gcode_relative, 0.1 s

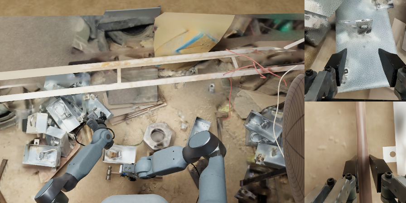R 275 81 36, 4 34 -94, 99 -10 0, 18. L 615 262 91, 67 24 -70, 57 -77 29, 45. Camera 79 -25 1546, 39 -3 -92, -2 -100 2

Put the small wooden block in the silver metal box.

T1 G91 G1 X0.1 Y0.4 Z-2.9 A0.0 B0.0 C0.0 S0.0
T2 G91 G1 X2.9 Y0.3 Z-0.6 A-0.3 B-0.5 C1.1 S46.4
